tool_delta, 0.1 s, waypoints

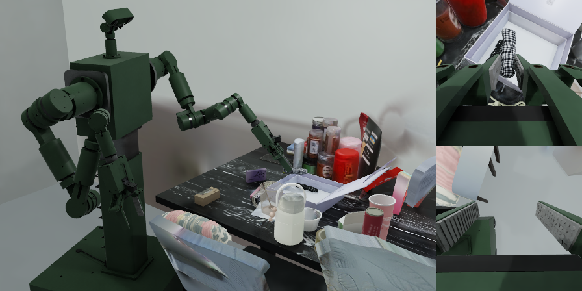R -267 753 1346, 29 95 -12, -36 0 -93, 85. L 284 744 1789, 61 76 -23, -24 -10 -97, 22. Camera 854, 0 34 94, 100 0 0

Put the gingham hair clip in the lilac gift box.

L518576543465503533492
